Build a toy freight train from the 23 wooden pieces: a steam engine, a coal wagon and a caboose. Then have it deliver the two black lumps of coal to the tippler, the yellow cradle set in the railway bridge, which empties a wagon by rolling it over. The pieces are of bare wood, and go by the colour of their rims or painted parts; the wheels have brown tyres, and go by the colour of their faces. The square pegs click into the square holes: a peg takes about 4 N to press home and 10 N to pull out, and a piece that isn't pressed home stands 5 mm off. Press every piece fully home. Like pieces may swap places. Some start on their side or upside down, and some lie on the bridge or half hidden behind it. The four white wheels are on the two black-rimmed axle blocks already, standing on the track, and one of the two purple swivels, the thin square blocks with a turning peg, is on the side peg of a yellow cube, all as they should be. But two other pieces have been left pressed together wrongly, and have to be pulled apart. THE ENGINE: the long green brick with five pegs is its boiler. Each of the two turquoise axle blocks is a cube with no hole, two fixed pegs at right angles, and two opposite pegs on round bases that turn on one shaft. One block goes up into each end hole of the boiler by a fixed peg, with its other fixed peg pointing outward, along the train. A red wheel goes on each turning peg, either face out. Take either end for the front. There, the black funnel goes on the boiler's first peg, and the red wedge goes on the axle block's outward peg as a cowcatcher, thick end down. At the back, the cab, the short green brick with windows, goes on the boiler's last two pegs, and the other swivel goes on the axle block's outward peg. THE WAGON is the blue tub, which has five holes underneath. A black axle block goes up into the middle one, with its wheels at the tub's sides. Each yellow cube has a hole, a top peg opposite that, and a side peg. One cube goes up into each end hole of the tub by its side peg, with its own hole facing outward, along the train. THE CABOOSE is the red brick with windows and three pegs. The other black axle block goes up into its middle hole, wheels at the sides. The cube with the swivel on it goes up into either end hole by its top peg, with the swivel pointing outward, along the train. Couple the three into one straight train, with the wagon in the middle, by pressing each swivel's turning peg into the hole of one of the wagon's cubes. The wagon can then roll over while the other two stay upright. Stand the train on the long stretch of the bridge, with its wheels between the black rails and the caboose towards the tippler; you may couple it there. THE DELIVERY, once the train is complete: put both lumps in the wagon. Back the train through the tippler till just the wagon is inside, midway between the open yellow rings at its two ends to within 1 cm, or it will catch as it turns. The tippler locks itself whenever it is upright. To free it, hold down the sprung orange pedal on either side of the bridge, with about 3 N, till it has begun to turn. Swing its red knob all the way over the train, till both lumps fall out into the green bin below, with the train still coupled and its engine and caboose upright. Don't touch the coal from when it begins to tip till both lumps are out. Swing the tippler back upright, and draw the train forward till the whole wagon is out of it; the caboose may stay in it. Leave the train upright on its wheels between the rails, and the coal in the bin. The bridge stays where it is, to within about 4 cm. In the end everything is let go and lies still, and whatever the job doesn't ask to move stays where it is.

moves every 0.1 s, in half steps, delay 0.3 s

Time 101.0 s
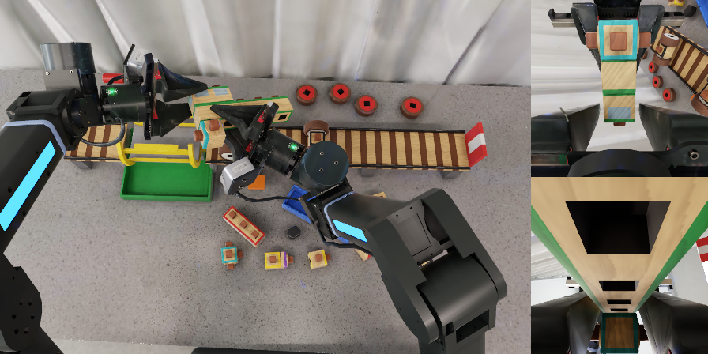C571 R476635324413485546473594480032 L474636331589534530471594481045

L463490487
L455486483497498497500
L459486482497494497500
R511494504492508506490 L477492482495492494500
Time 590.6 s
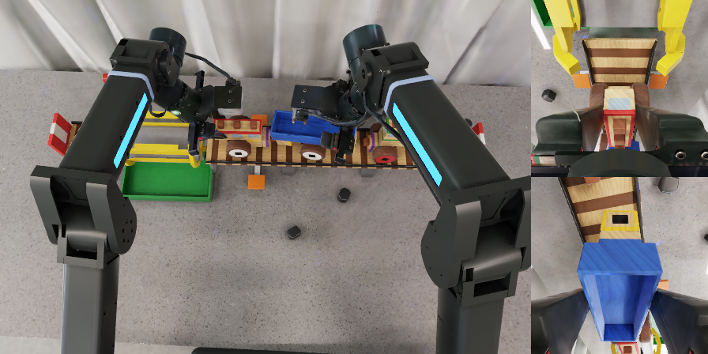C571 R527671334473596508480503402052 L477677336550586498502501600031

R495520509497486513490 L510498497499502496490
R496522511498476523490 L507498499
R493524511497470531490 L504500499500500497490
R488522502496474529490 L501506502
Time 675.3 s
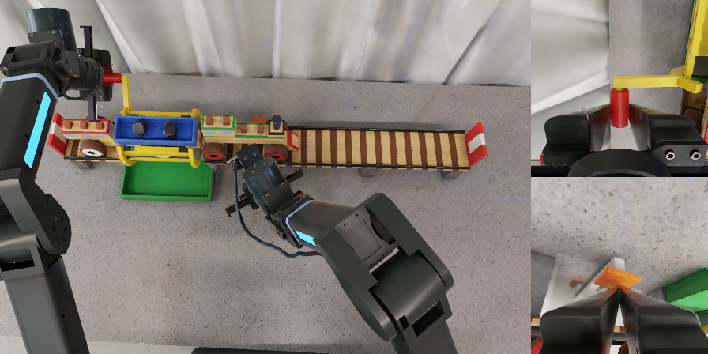C571 R492703319471579553413500451000 L418671362502587549498549413020

R505512491 L500474469
R506504492 L501474463
R506496492 L500474459
R505486491 L499476452
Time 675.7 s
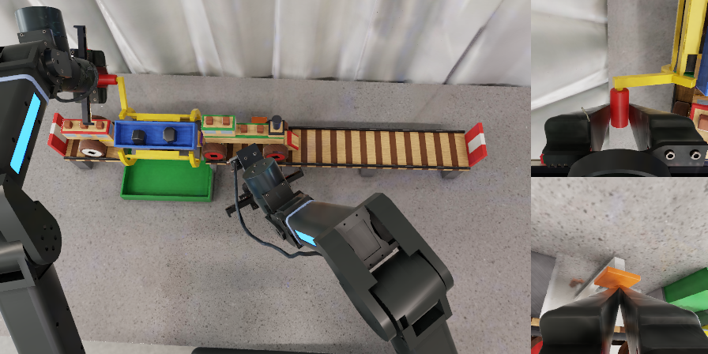C571 R492703319471579553413500451000 L418666358502587549498549413020

R506476492 L499478449
R506470492 L500484443
R505466493 L498488442
R500458500 L499496439
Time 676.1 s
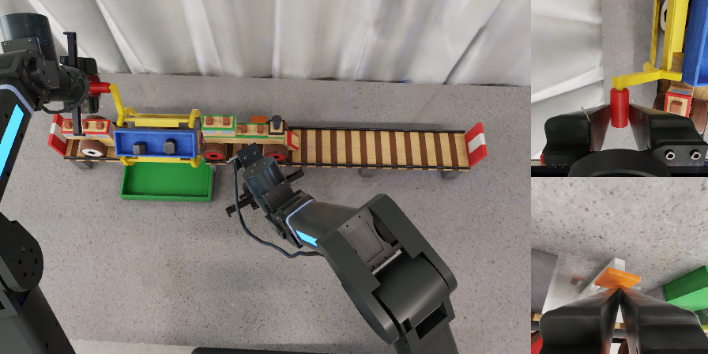C571 R493701319471580553413501451000 L418660349502587549498549413020

R495452507 L500500440
R495460507 L500508440
R495466504 L498512442
R497476505 L498518447
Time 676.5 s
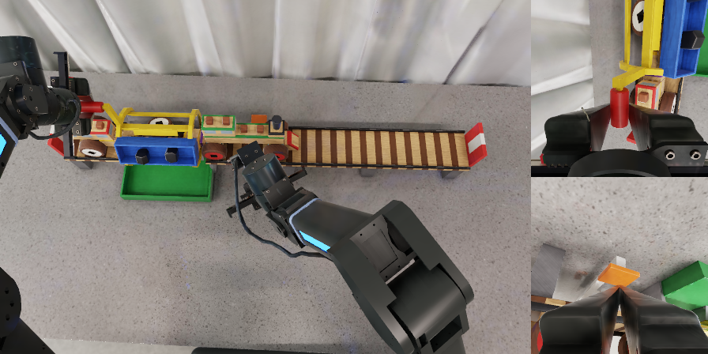C571 R494698317473582550413501451000 L418658339502587549498549413020

R495480507 L499520452
R495484507 L498524457
R495484507 L498526460
R495484507 L499528467
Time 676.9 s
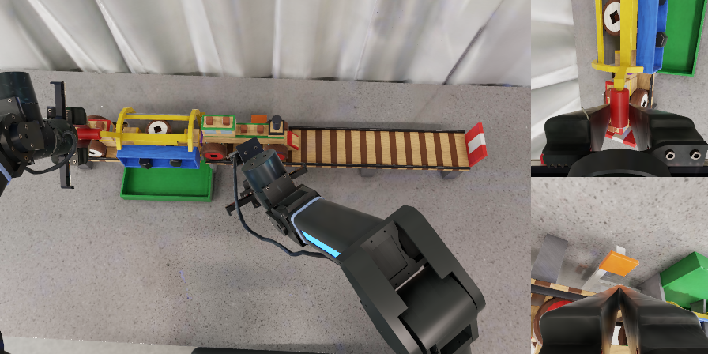C571 R494694317473582550413501451000 L418661325502588548498548412020

R495484507 L499528470
R495488507 L500528474503500500490
R495492504 L498530476
R498496501 L498532478
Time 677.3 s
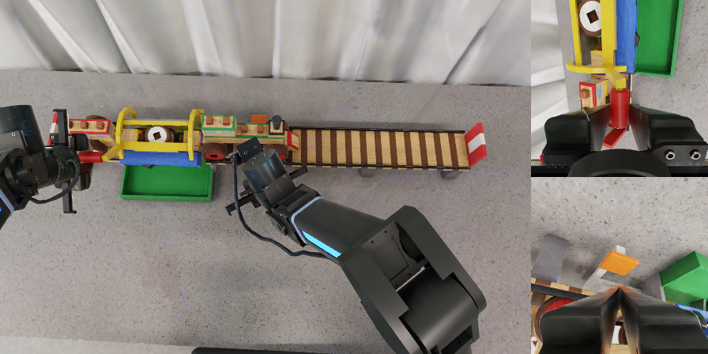C571 R494693317473582550413501451000 L418666317502588548498548412020

L499532480
L499532483
L498532486
L498522491
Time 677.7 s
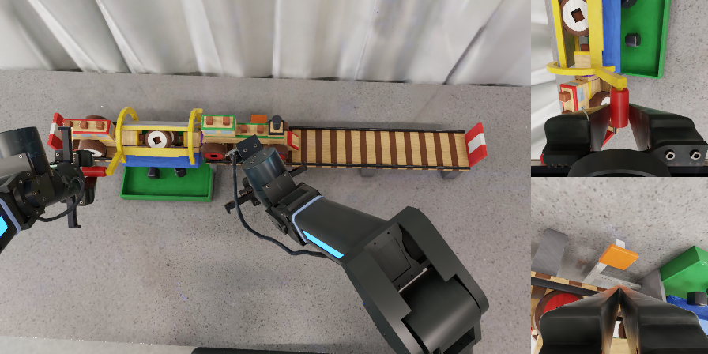C571 R493692318472581551413501451000 L418673312502587549498549413020

L498520491
L499520493
L499522493
L499518493
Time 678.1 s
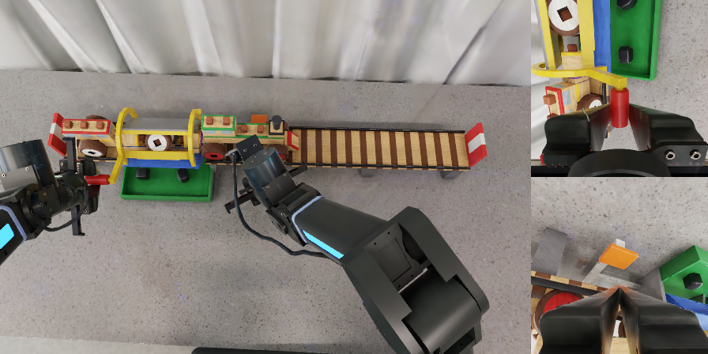C571 R493692318472581551413501451000 L417677310502587549498549413020

L499518496
L499518496
L499518496
L499514496
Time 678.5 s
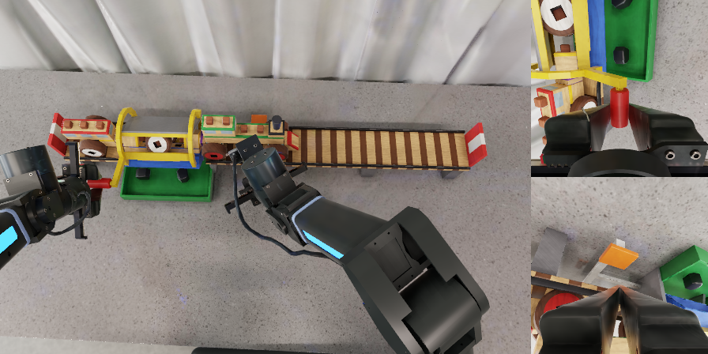C571 R493692318472581551413501451000 L417680309502587549498549413020

L500510497
L500508497
L499506498
L499506498
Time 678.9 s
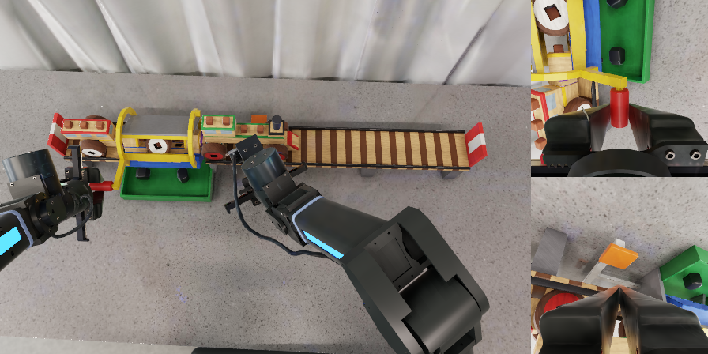C571 R493692318472581551413501451000 L417682309502587549498549413020

L499506498
L499504498
hold
hold
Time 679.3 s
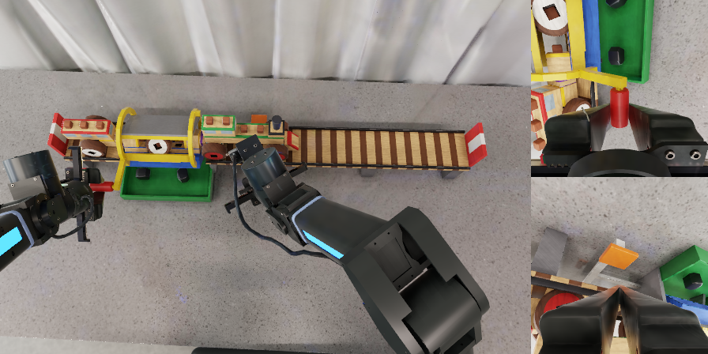C571 R493692318472581551413501451000 L417683309502587549498549413020

hold
L500498500
L500496500
L500490500
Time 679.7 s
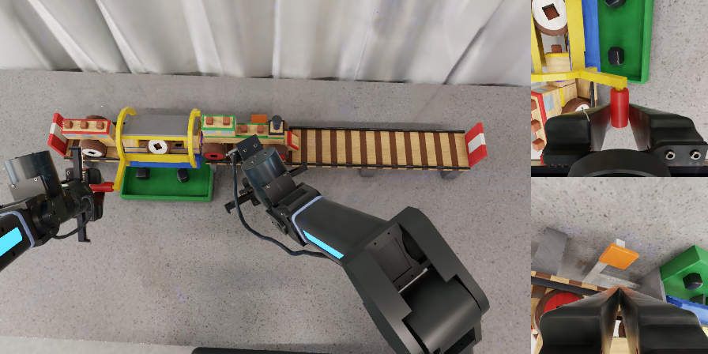C571 R493692318472581551413501451000 L417683308502587549498550413020

L500486500
L499476506
L498472507
L499464511
L500460513
L500454518
L499450521
